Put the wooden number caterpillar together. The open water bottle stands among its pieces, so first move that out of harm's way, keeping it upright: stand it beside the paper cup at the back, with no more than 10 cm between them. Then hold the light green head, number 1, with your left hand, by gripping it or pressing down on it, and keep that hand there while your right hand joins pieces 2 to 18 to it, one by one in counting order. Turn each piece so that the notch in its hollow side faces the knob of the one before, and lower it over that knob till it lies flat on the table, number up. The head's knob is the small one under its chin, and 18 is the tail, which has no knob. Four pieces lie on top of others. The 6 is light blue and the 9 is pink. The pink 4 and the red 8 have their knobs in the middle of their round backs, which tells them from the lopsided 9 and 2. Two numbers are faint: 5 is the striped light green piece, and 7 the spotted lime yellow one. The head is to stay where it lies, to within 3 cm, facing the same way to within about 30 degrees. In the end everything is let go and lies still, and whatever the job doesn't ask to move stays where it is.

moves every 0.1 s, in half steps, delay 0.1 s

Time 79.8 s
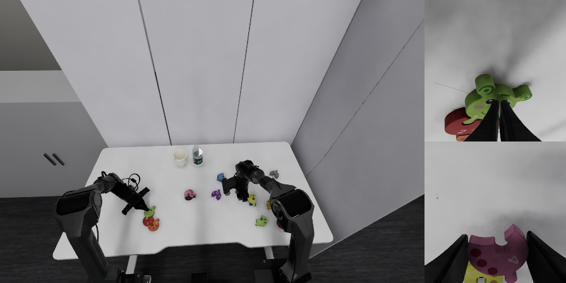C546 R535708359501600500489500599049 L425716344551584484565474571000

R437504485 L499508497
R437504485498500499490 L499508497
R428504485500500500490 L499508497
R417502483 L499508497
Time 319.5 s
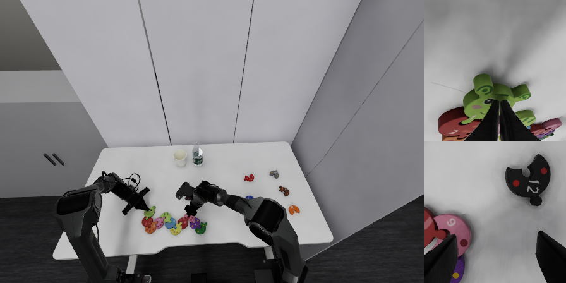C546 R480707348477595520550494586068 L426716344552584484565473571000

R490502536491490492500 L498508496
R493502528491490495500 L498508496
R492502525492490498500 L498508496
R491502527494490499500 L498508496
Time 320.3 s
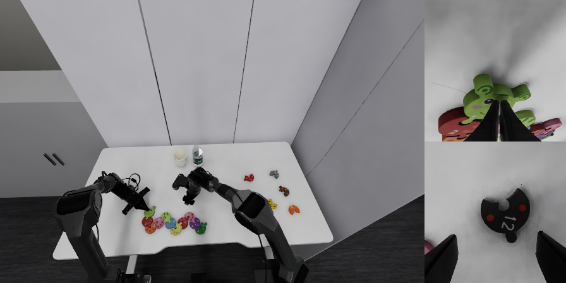C546 R476710359481598511540497592068 L426716344552584484565473571000

R496498514495496501500 L498508496
R494498518495496501500 L498508496
R495498516495496501500 L498508496
R498496511 L498508496
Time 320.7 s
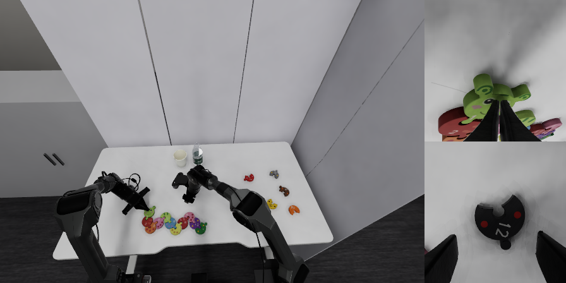C546 R476711361481598509538498592068 L426716344552584484565473571000

R500494504 L498508496
R502494501 L498508496
R500492500 L498508496
R499492502 L498508496
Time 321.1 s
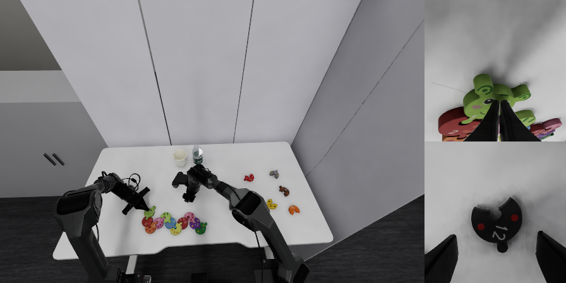C546 R476711361481598509537499593068 L426716344552584484565473571000

R499494502 L498508496
R501496503 L498506496
L498508496
L498508496
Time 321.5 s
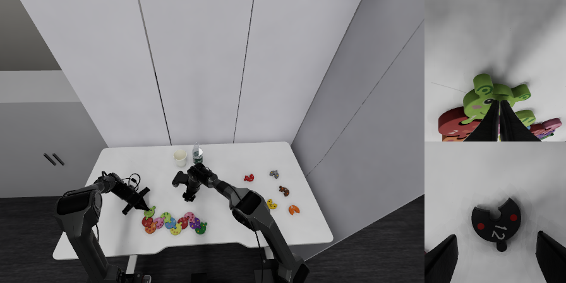C546 R476710362480598508537500593068 L426716344552584484565473571000

L498508496
L498508496
R490506501502498501495 L498508496
R481510505502498501495 L498508496
R473526507 L498508496
R469536505 L498508496
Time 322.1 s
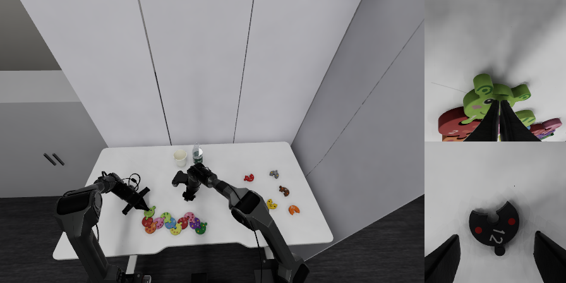C546 R474711363480598508537500593063 L426716344552584484565473571000

R478532501 L498508496
R483524497499500497500 L498508496
R488516497 L498508496
R489512498 L498508496
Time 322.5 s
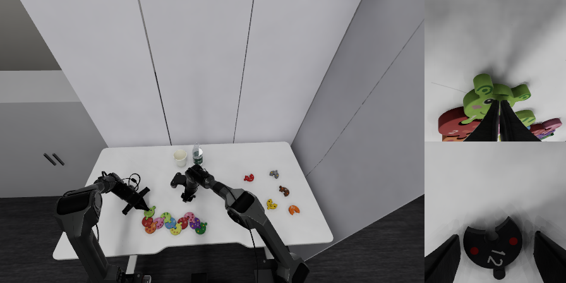C546 R472717364481598507536500593063 L426716344552584484565473571000

R493510496 L498508496
R493506496 L498508496
R493502496 L498508496
R493500496 L498508496
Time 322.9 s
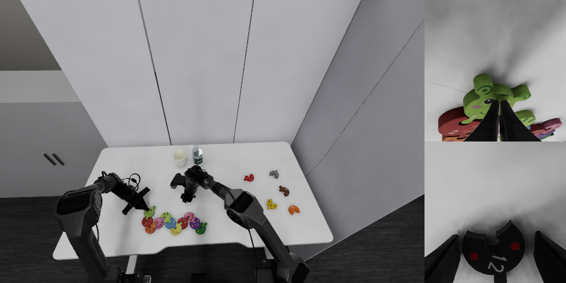C546 R472718364481598506536501593063 L426716344552584484565473571000

R493500496 L498508496
R494500499502500501492 L498508496
R497500501500500500492 L498506496
R499500502500500500485 L498508496
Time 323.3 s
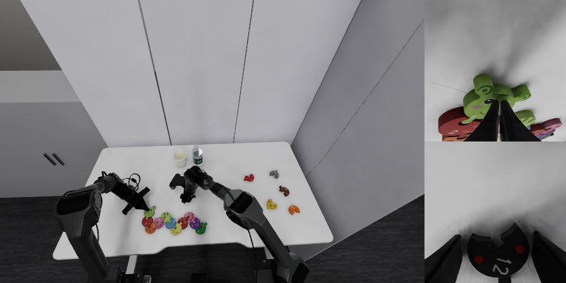C546 R471718363481598507537501593058 L426716344552584484565473571000

R501500503500500500485 L498508496
R501500503500500500485 L498508496
R502500501500500500485 L498508496
R500500500500500500492 L498508496
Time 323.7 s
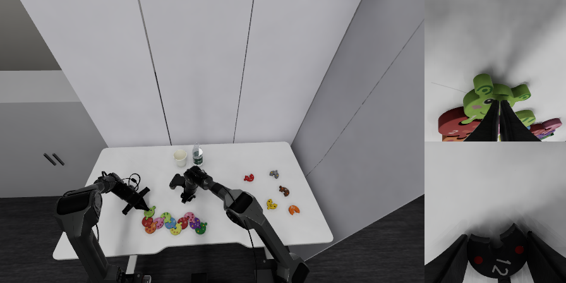C546 R471718363481598507537501593049 L426716344552584484565473571000

R500500500500500500492 L498506496
R500492500502500501492 L498508496
R500484500 L498508496
R500470500503500502490 L498508496
R502456501504500505490 L498508496
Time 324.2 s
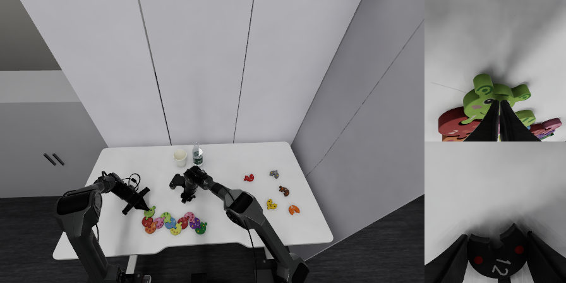C546 R471718363481598507537501593049 L426716344552584484565473571000

R502460501504500505490 L498508496
R502472497 L498508496
R503488495 L498506496
R504496493 L498506496
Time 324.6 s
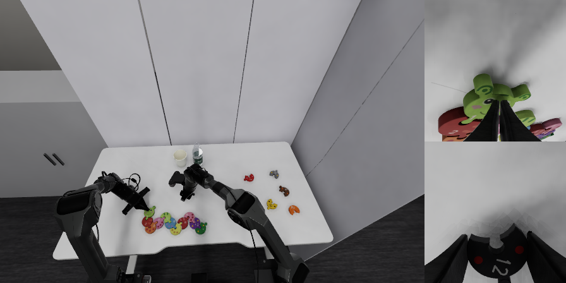C546 R470713364478597509537499593049 L426716344552584484565473571000

R505496496 L498508496
R503496495 L498508496
R503496495 L498508496
R502496497 L498508496
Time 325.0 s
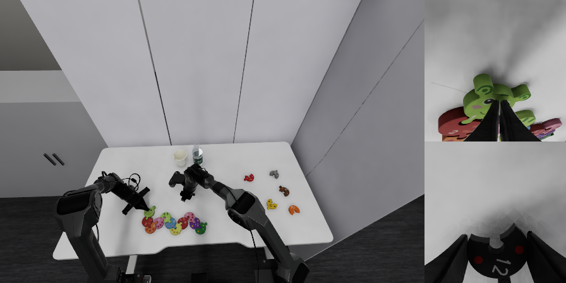C546 R471713364479597509537499593049 L426716344552584484565473571000

L498508496
L498508496
L498508496
L498508496
R506494490501494498490 L498508496
R511490481501488498490 L498508496
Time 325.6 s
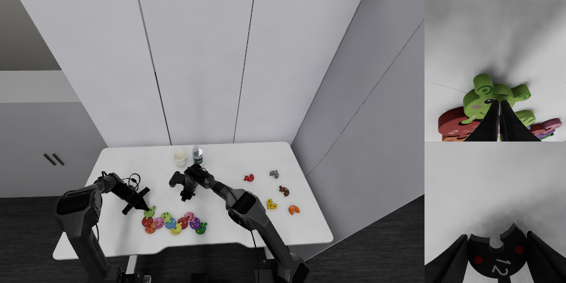C546 R471713363479597509537499593049 L426716344552584484565473571000

R522482464502478497490 L498508496
R526478453502468497490 L498508496
R531480440502458497490 L498508496
R532484431502454497490 L498508496
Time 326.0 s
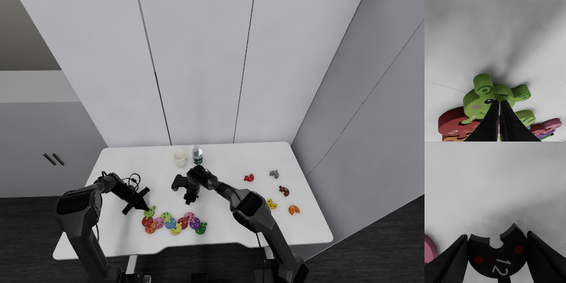C546 R476710357481598506525499597049 L426716344552584484565473571000

R521492450501466498490 L498508496
R522498448500466500490 L498506496
R526502441498462499490 L498508496
R522504452498468499490 L498508496
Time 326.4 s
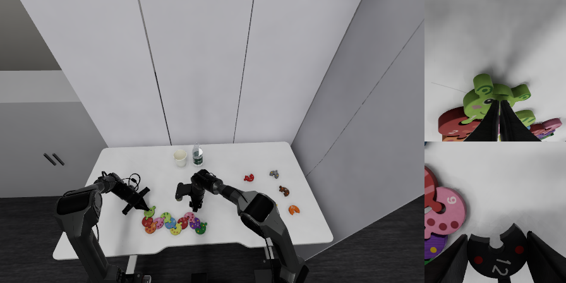C546 R482708347483598502505499600049 L426716344552584484565473571000

R523502446501466498490 L498508496
R527502439501462498490 L498508496
R520502451500468500490 L498508496
R520504451500468500490 L498508496
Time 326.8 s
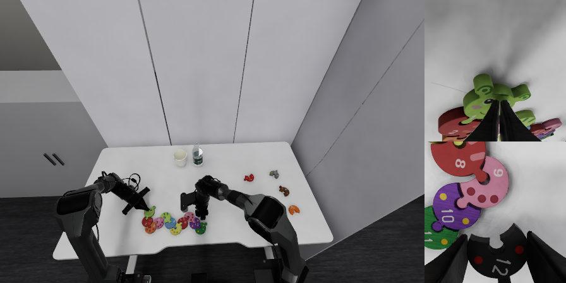C546 R488708338485599498486500599049 L426716344552584484565473571000

R522504452501468503490 L498508496
R522504452501468503490 L498508496
R517502459501472503490 L498508496
R513502466501476503490 L498508496
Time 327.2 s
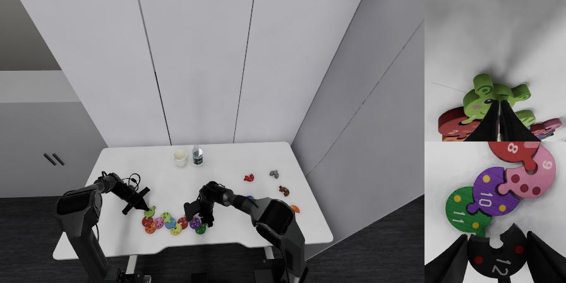C546 R492708330486599495469501595049 L426716344552584484565473571000

R510502471502480501490 L498508496
R504502481500488500490 L498506496
R499508490499494502490 L498508496
R498514496 L498508496
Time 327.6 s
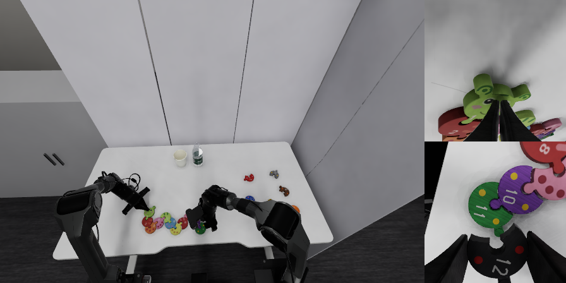C546 R494708326486599494460500592049 L426716344552584484565473571000

R500518500 L498508496
R500520504 L498508496
R498516503 L498508496
R500518504 L498508496
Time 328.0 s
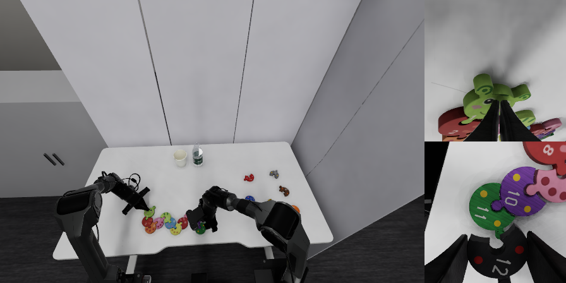C546 R494709326485599494459499591049 L426716344552584484565473571000

R502520504 L498508496
R504522505 L498506496
R506522506 L498508496
R504518505 L498508496
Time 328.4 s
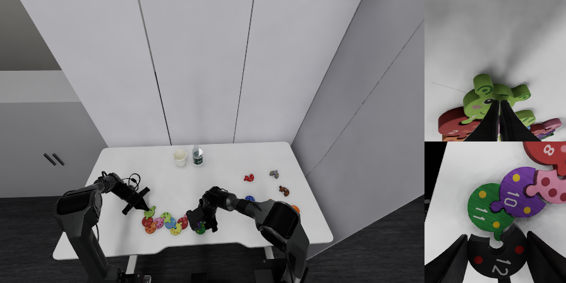C546 R494710326485599494458499591049 L426716344552584484565473571000

R502516504 L498508496
R501514503 L498508496
R501514503 L498508496
R501514503 L498508496
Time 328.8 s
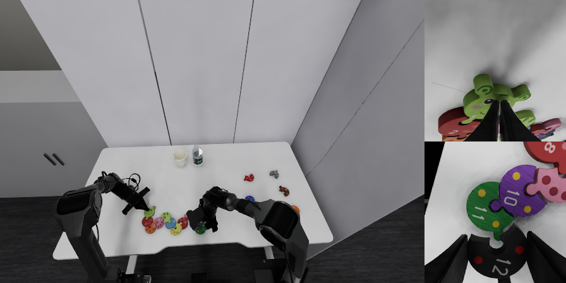C546 R495710326485599494458499591049 L426716344552584484565473571000

R501510503 L498508496
R501506503 L498508496
L498508496
L498508496
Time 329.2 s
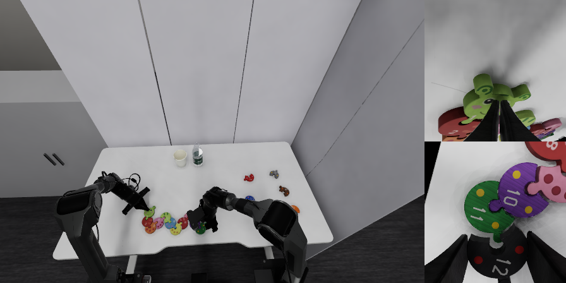C546 R495712326485599493459500591049 L426716344552584484565473571000

L498508496
L498508496
R502500501 L498506496
R502500504 L498508496
R504504505 L498508496
R504506505 L498508496
R502510504 L498508496
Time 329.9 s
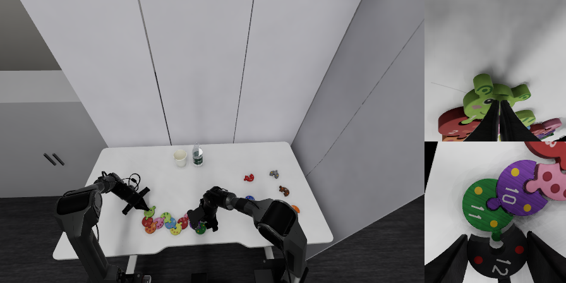C546 R495712327485599493459500591049 L426716344552584484565473571000

R503512502 L498508496
R503508499 L498508496
R503504499 L498508496
L498506496
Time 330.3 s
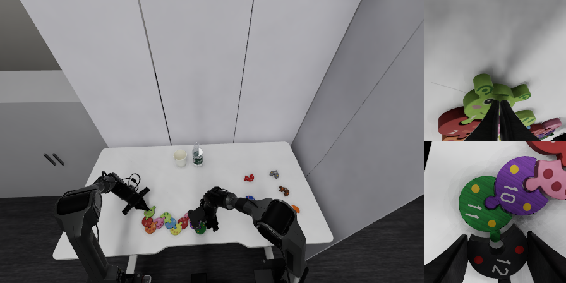C546 R495714327485599493459500591049 L426716344552584484565473571000

L498508496
L498508496
L498508496
L498508496
L498508496
R500504500 L498508496
R500506500 L498508496
R500508500 L498508496
R500510500 L498508496
R500508500 L498508496
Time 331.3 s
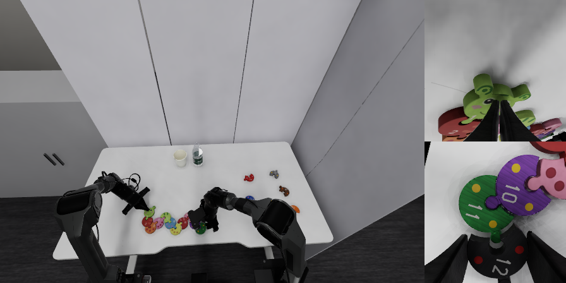C546 R496714327485599493459500591049 L426716344552584484565473571000

R500506500 L498508496
R499506502 L498508496
R499506502 L498508496
R500506500 L498508496
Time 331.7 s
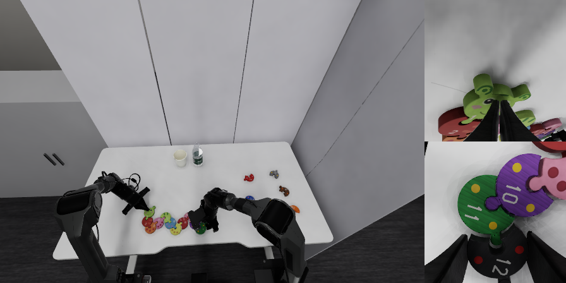C546 R496716327485599493459500591049 L426716344552584484565473571000

R500506500 L498506496
R500508500 L498508496
R500508500 L498508496
R500506500 L498508496
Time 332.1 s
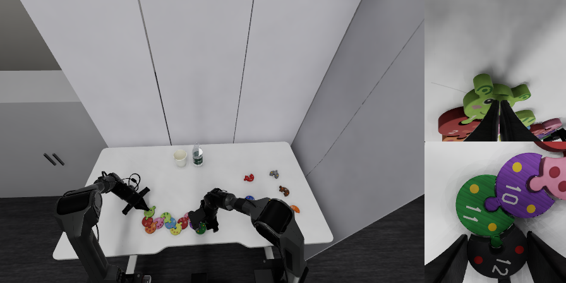C546 R496716327485599493459500591049 L426716344552584484565473571000

L498508496
L498508496
L498508496
L498508496
L498508496
L498506496
L498508496
R500504500 L498508496
R500508500499500502490 L498508496
R500508500498500503490 L498508496
R500504500497500505490 L498508496
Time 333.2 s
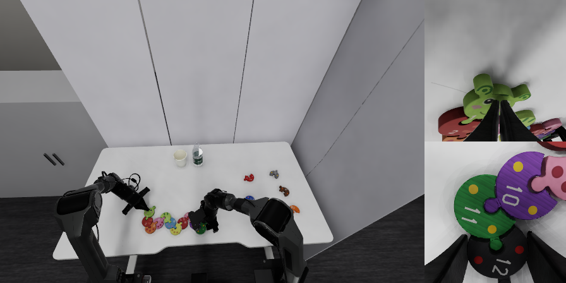C546 R496718327485599493459500591049 L426716344552584484565473571000

R500502500498500503514 L498508496
R498500499499500502507 L498506496
L498506496
L498508496
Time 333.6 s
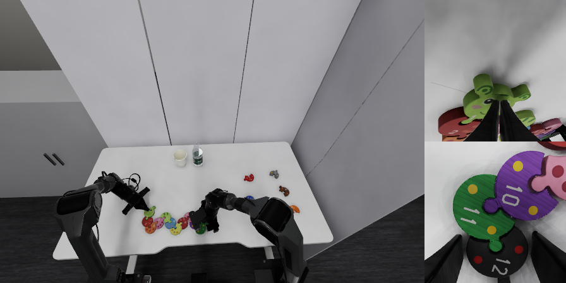C546 R496718328483598492459500591057 L426716344552584484565473571000

L498508496
L498508496
L498508496
R501492498502500501500 L498508496
R501484498502500504500 L498508496
R500470500506500506500 L498508496
R497454501508500510500 L498508496
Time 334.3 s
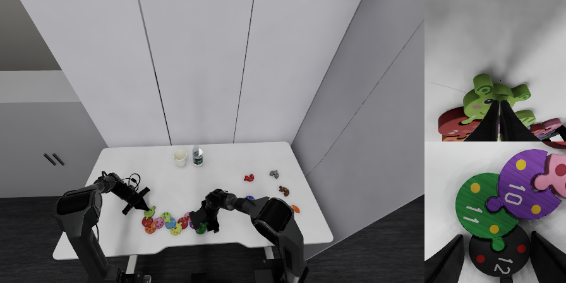C546 R496718327483598492459500591056 L426716344552584484565473571000

R513450513511498509520 L498508496
R533452522513494505520 L498508496
R557462534513492501511 L498508496
R572468539515490498500 L498508496
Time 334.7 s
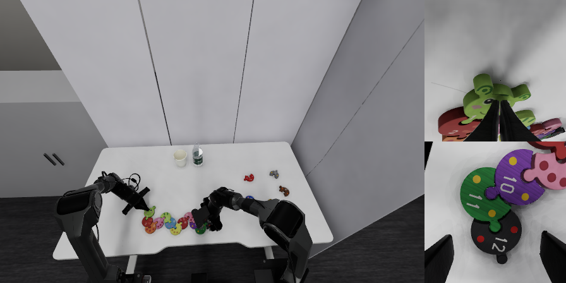C546 R497712328479598496459495591075 L426716344552584484565473571000

R579472540515490495500 L498508496
R582480542514490492500 L498508496
R584486543512492491500 L498506496
R587492542511492490500 L498508496
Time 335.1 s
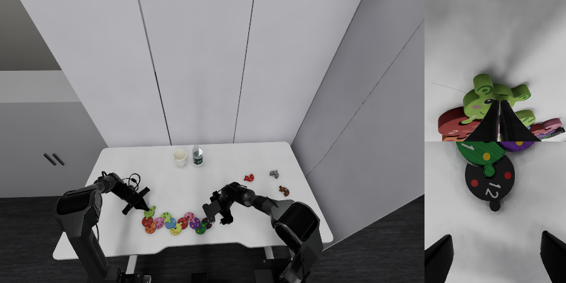C546 R510708335480598502455489589075 L426716344552584484565473571000

R561494530507492492500 L498508496
R561494530507492492500 L498508496
R568494531508492491500 L498508496
R582494538509494489500 L498508496
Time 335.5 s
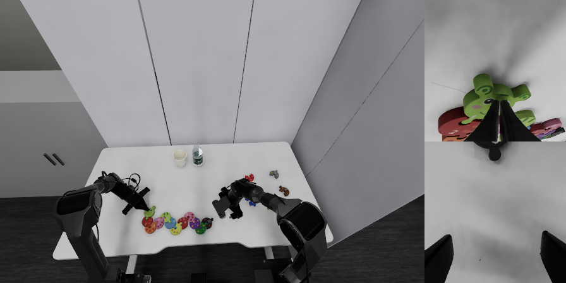C546 R521708341484599505452488587075 L426716344552584484565473571000

R562494528506494490500 L498508496
R561494530506494490500 L498508496
R569494532506494490500 L498508496
R580496538507494488500 L498506496
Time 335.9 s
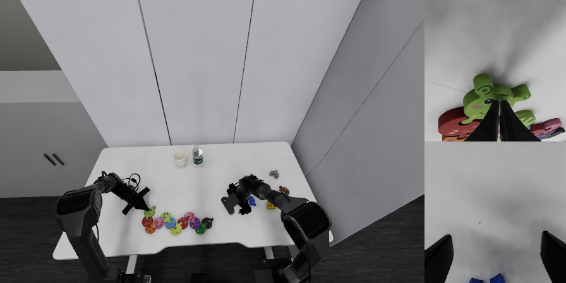C546 R531708346488599508450487586075 L426716344552584484565473571000

R561494530506494490500 L498506496
R554498527503494490500 L498508496
R547502526501494491500 L498508496
R547504526501494491500 L498508496
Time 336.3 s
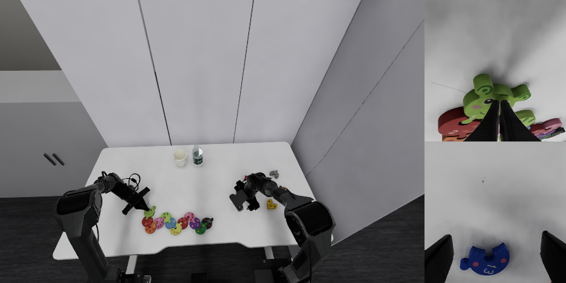C546 R541708351492599510448487585075 L426716344552584484565473571000

R541504525501494491500 L498508496
R534504521500494493500 L498506496
R526500515501496494500 L498508496
R522500513500496496500 L498508496
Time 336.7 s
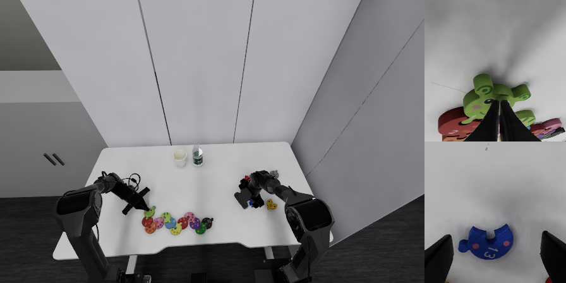C546 R547710354495599510446489584075 L426716344552584484565473571000

R521500512 L498508496
R521500515 L498508496
R521500515500498496500 L498508496
R519500516 L498508496
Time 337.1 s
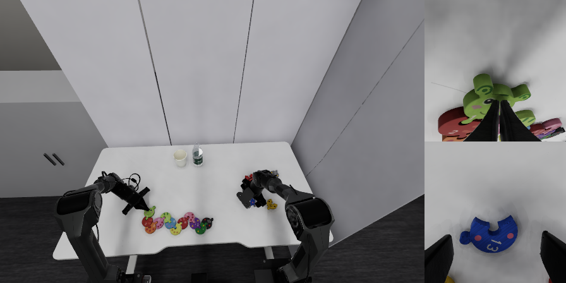C546 R549710355496599509445490583075 L426716344552584484565473571000

R516498512 L498508496
R513498510 L498508496
R509496508 L498506496
R507496509 L498508496
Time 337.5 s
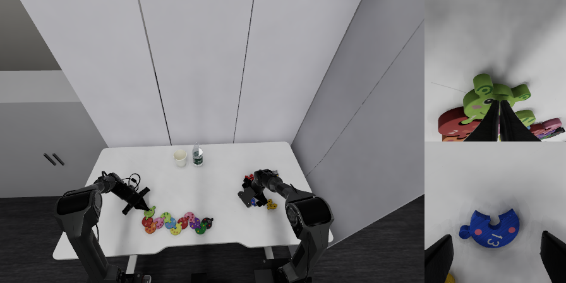C546 R551711356496600509445490583075 L426716344552584484565473571000

R505494508 L498508496
R505496508 L498508496
R505496508 L498508496
R504496505 L498508496
R503498502 L498506496
